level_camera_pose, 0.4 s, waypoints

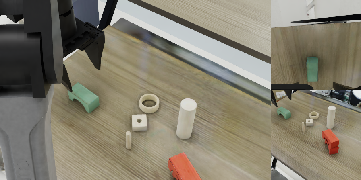R -101 537 499, 1 100 1, 66 -1 75, 73. Camera 610, 0 76 65, 100 0 0
R475634375501600501566499575073

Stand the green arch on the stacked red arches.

R473644372501600498564501576073
